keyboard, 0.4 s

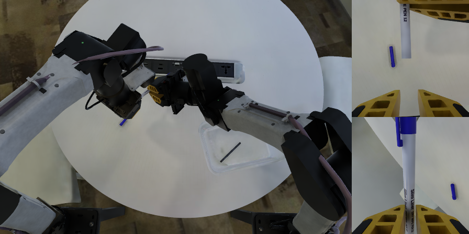R -72 628 287, -83 47 30, 21 76 -62, 8. L -132 588 220, 5 100 1, 79 -3 -61, 16. Camera 725, -1 95 31, 100 1 0

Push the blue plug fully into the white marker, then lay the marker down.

R> f1 x8 L> a19 f36 s5 i9 l6 z12
